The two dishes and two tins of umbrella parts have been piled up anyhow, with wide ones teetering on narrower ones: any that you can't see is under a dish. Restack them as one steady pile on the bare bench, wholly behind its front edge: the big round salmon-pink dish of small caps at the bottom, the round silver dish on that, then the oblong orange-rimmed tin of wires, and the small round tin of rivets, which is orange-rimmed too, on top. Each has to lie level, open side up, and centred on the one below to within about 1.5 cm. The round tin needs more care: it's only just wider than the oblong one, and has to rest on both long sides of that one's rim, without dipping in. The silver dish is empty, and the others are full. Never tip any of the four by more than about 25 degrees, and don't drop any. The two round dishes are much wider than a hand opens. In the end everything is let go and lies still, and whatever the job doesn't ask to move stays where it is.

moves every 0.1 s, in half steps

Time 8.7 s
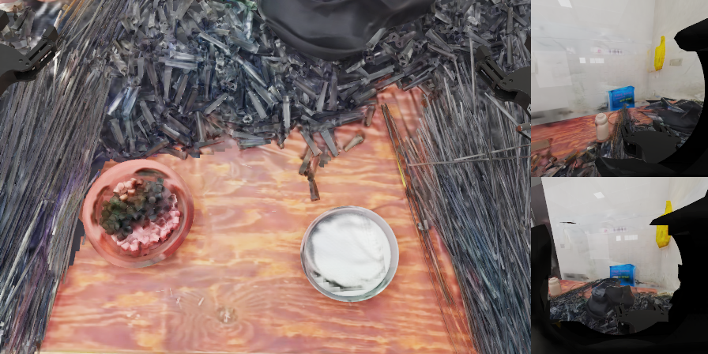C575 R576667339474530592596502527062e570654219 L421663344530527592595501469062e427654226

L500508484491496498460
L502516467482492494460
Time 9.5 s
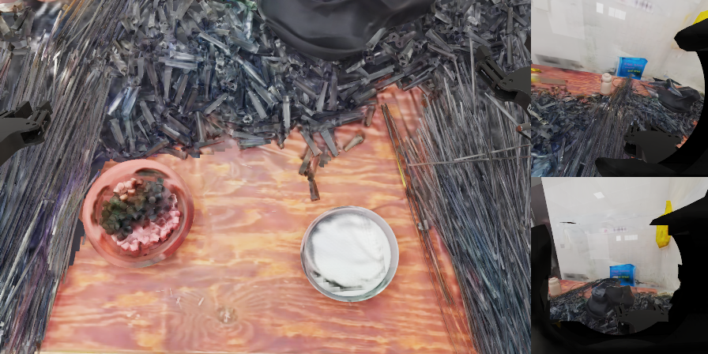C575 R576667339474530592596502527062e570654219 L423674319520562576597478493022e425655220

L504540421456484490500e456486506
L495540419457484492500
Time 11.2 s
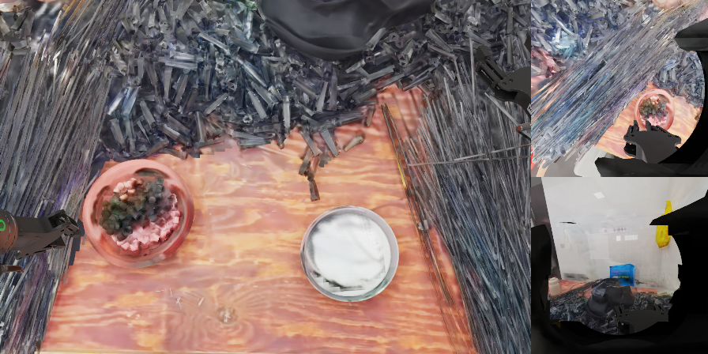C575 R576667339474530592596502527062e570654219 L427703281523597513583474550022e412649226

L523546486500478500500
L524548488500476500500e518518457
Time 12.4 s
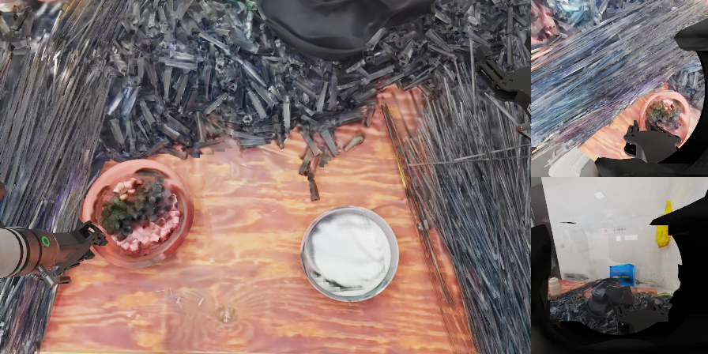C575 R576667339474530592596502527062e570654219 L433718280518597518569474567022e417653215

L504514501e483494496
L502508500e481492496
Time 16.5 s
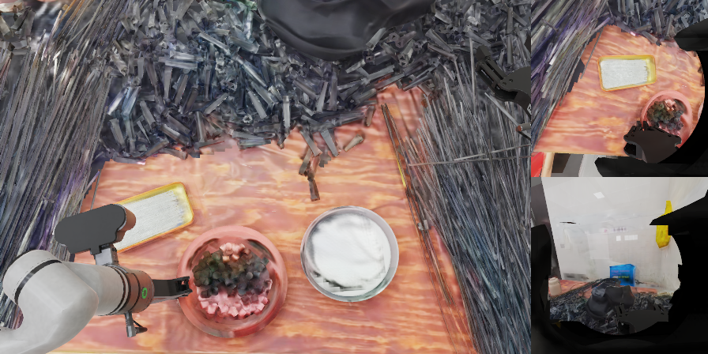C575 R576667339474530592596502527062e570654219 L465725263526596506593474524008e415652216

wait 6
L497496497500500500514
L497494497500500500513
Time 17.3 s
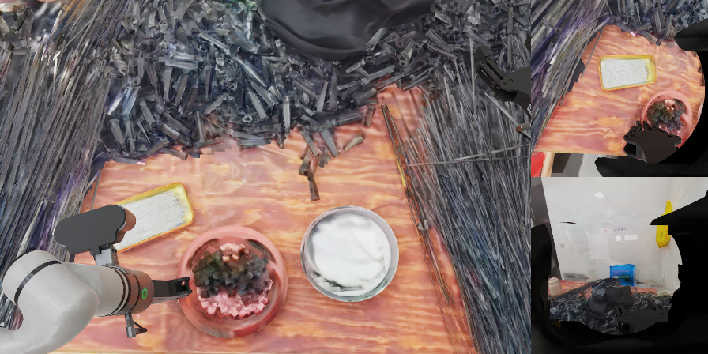C575 R576667339474530592596502527062e570654219 L465724263526596506593474524014e415652215

L493480497500500500510
L491468498
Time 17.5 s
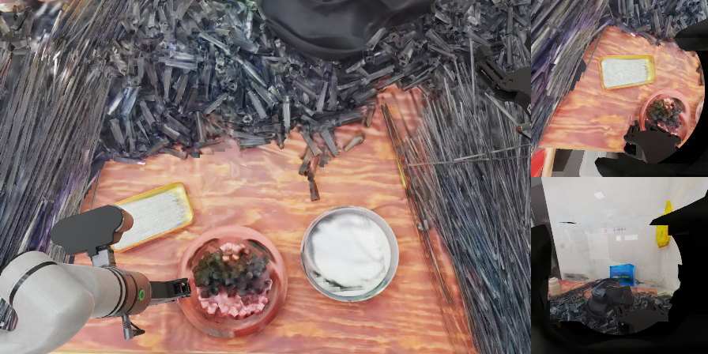C575 R576667339474530592596502527062e570654219 L465722262526596506593473524019e414652216

L499462504501504498500
L510460508501506496500e485488530
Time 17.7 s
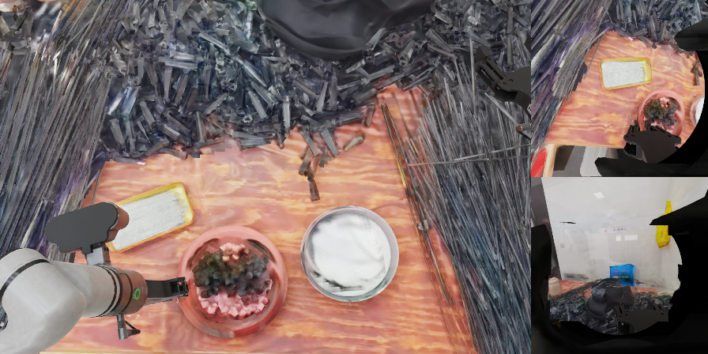C575 R576667339474530592596502527062e570654219 L465718263527596506593472523019e413651217

L537466518501508496500e501492547
L557472525501512496500
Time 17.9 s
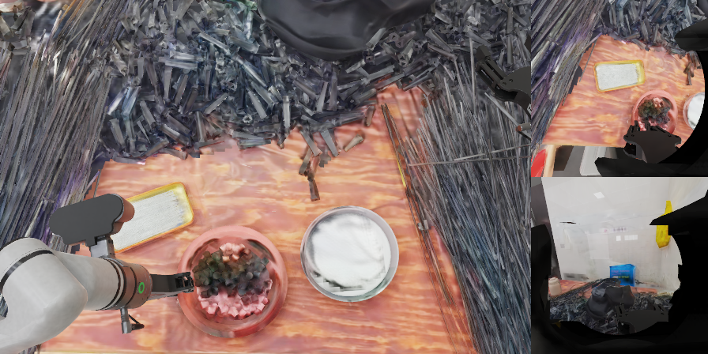C575 R576667339474530592596502527062e570654219 L467716264528596506593472522019e413651221

L590480532502516491500
L605486537502516489500
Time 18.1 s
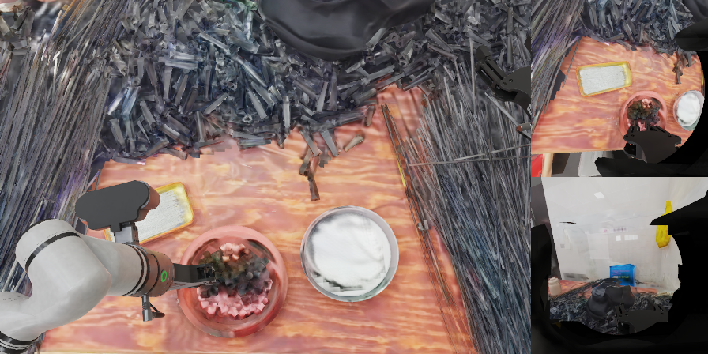C575 R576667339474530592596502527062e570654219 L478714268531595504594469516019e418651229

L614490539502518489500
L616492538504518489500e551482574
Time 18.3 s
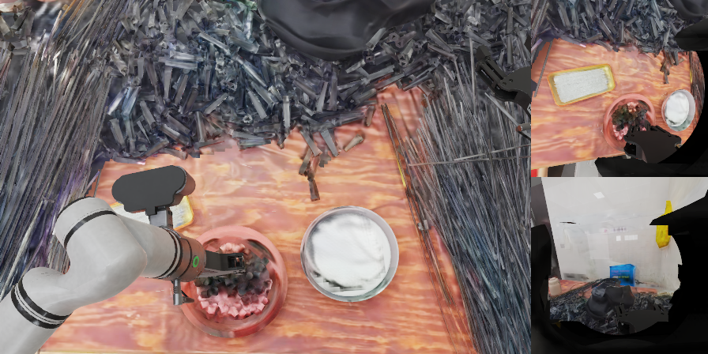C575 R576667339474530592596502527062e570654219 L489714272534594502593466510019e424650236

L612492537503518487500e546474571
L601492538502516489500
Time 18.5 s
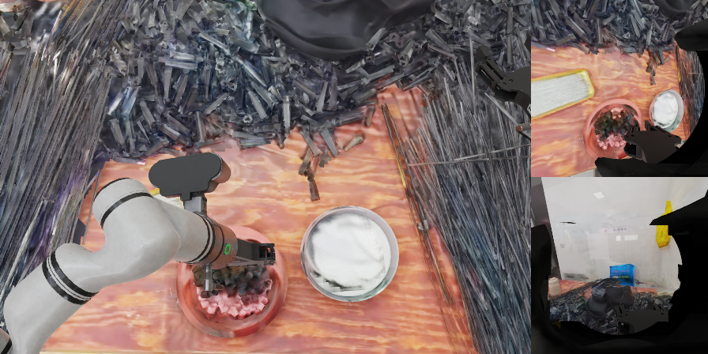C575 R576667339474530592596502527062e570654219 L499714276538593500592462504019e429648242

L577492529501512494500
L559492517501510494500
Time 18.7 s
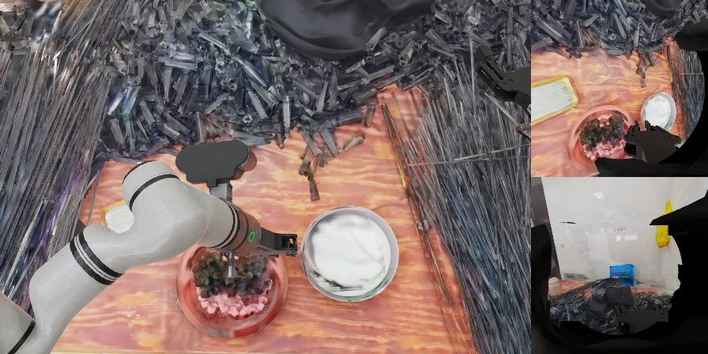C575 R576667339474530592596502527062e570654219 L506713278540592499592460501019e433646246

L530496507501504496500e506484523
L513496501e493488514
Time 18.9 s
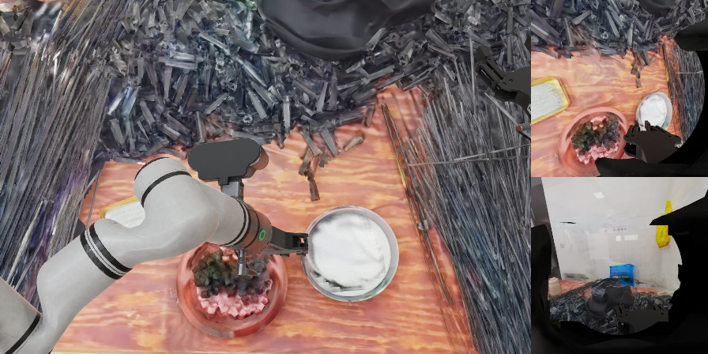C575 R576667339474530592596502527062e570654219 L509713278541591498591459500019e434645248

L499496506
L499496506
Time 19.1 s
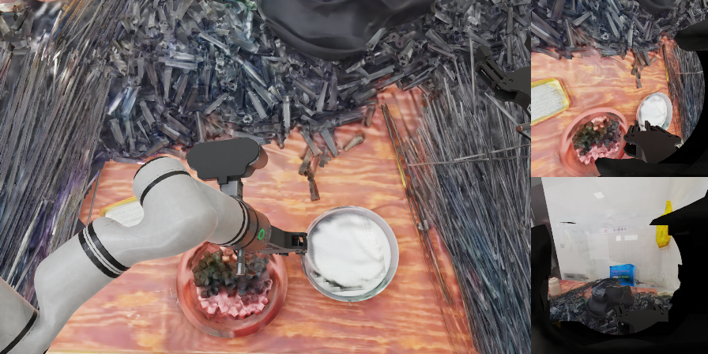C575 R576667339474530592596502527062e570654219 L509713278541591499591459500019e434644248

L500496502
hold
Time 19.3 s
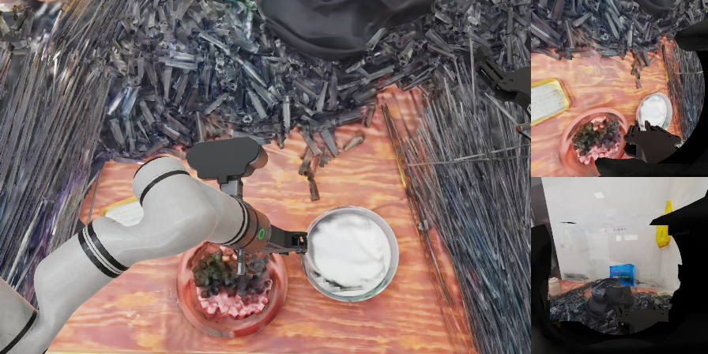C575 R576667339474530592596502527062e570654219 L509713279541591499591459499019e434644248

hold
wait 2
L506516501
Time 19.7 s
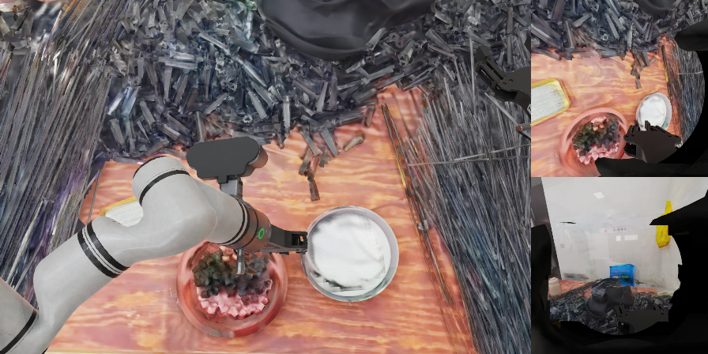C575 R576667339474530592596502527062e570654219 L509713279541591499591459500019e434644248

L513528501
L516530498
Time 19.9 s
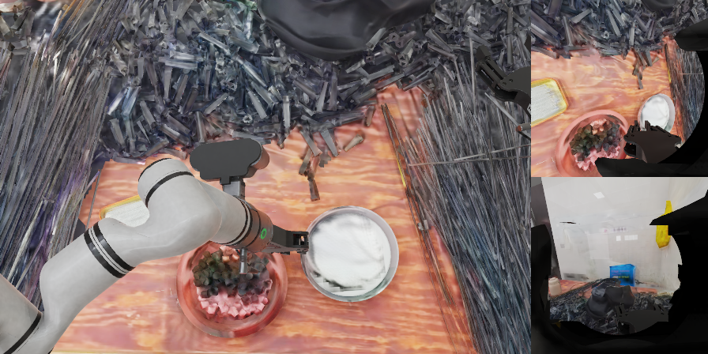C575 R576667339474530592596502527062e570654219 L510717279541591499591459500019e435645248

L516524498e496490511
L510514498e488486517
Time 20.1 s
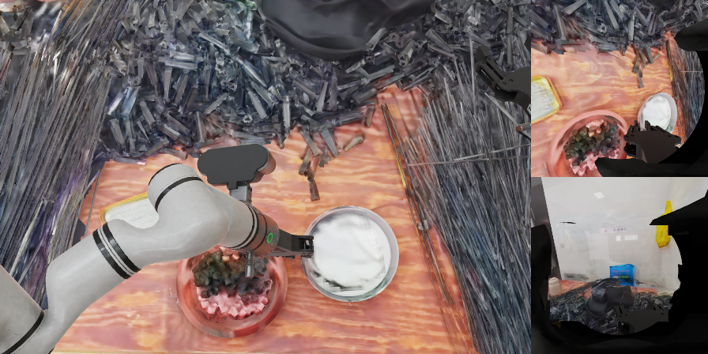C575 R576667339474530592596502527062e570654219 L512719278541591498591459500019e435644249

L503508505
L503512503
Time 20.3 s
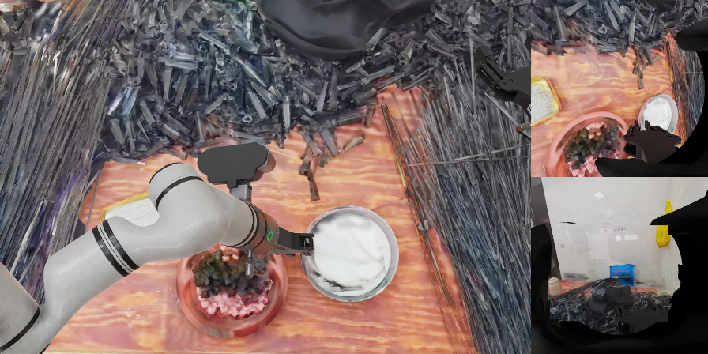C575 R576667339474530592596502527062e570654219 L512720279541591499591459500019e435643250

L508514498
L510512498e496490511
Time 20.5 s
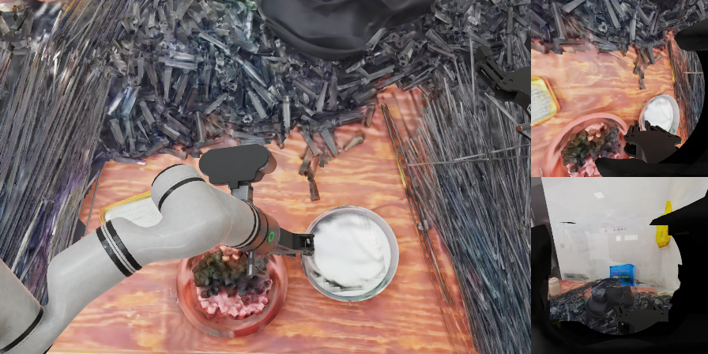C575 R576667339474530592596502527062e570654219 L512721279541591499591459500019e435643250

L510512498e494486516
L505508505
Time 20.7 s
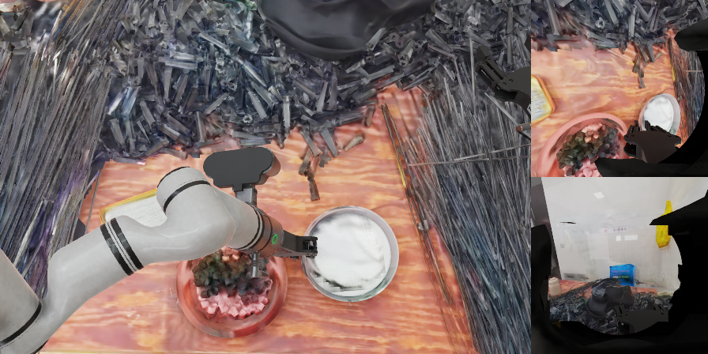C575 R576667339474530592596502527062e570654219 L513722278541591499591459500019e435642252

L501506504
hold
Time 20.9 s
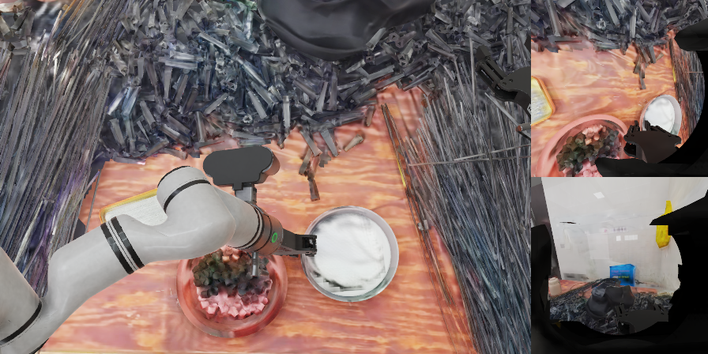C575 R576667339474530592596502527062e570654219 L513723279541591499591459500019e435641252

hold
hold
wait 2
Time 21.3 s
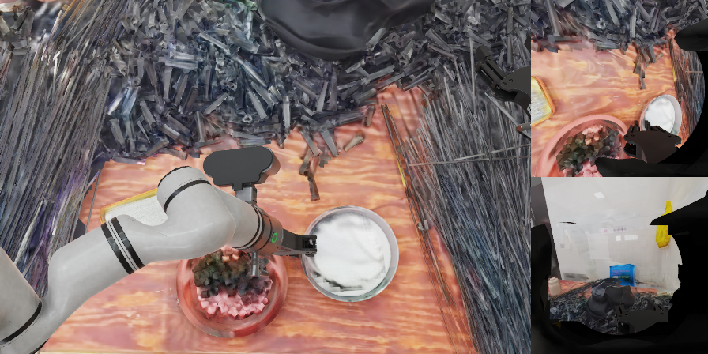C575 R576667339474530592596502527062e570654219 L513723279541591499591459500019e435641252

L502500500502500500480
L502500500502500500480
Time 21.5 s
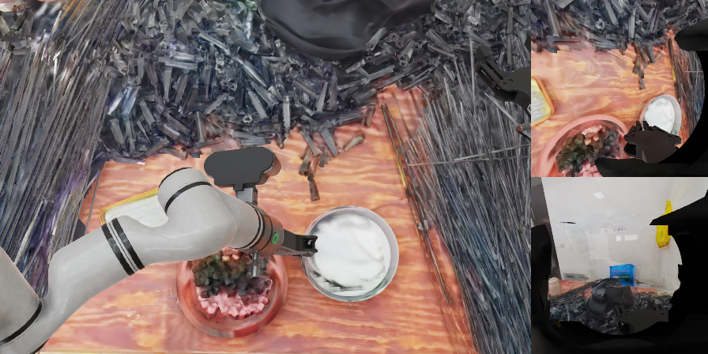C575 R576667339474530592596502527062e570654219 L513723279541591499591459499009e435642252

L502502500500500500491
Le495494505
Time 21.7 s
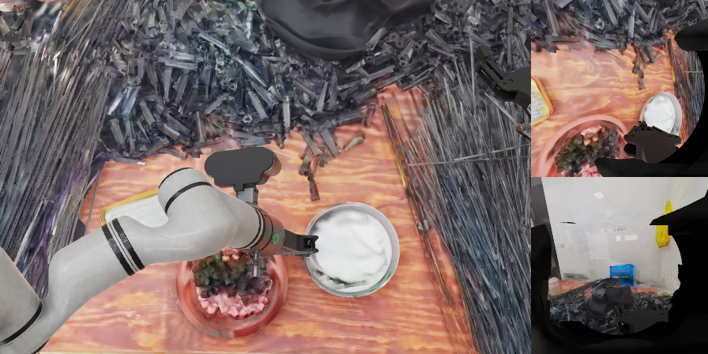C575 R576667339474530592596502527062e570654219 L514723279542591499591458499002e435641252

L498488499e490488511
L496474501
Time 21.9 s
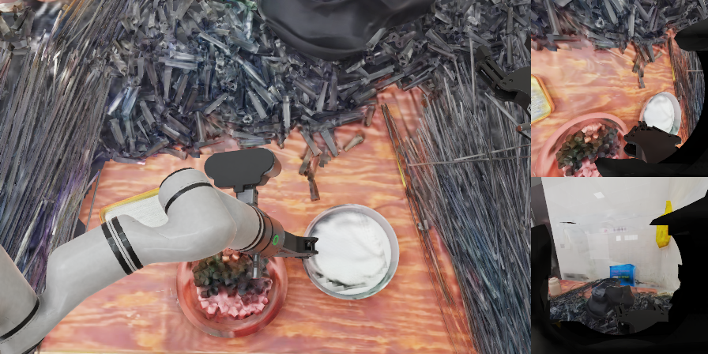C575 R576667339474530592596502527062e570654219 L513722278541591499591459500002e434640253

L488470503
L479470499
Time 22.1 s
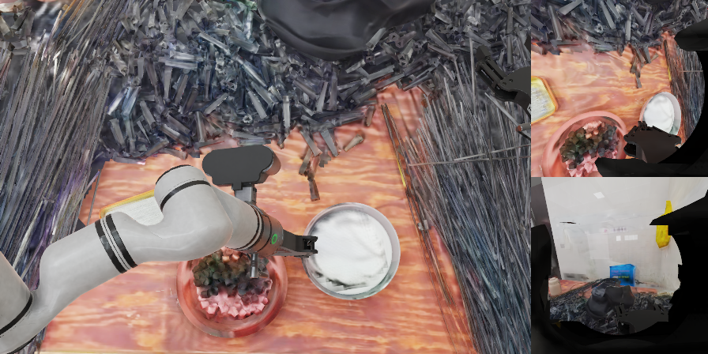C575 R576667339474530592596502527062e570654219 L513719278541591499591459499002e433640254

L447480492
L425488487e422492484
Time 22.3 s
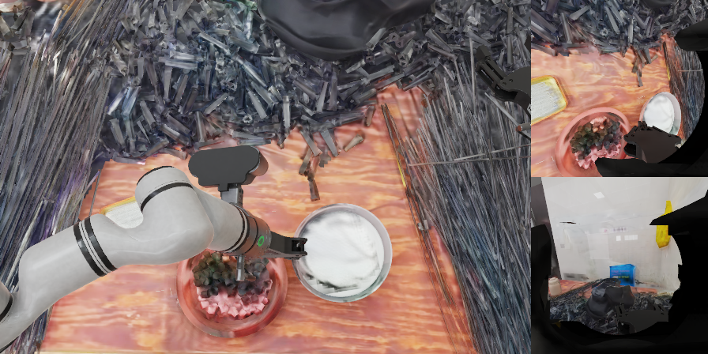C575 R576667339474530592596502527062e570654219 L507716277542591499591458498002e426639252

L399498483e409492470
L391498481
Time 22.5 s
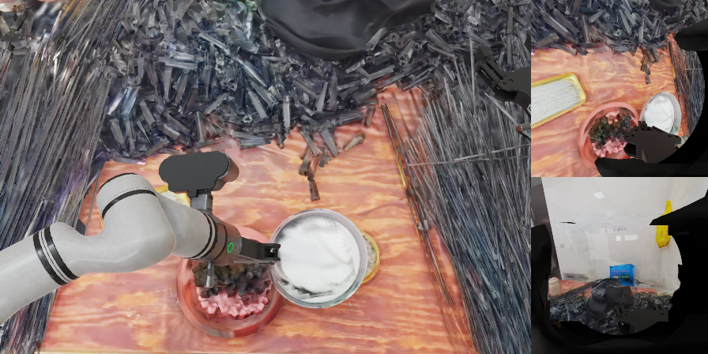C575 R576667339474530592596502527062e570654219 L497716274542591499591458498002e417639249

L386502480
L388502479
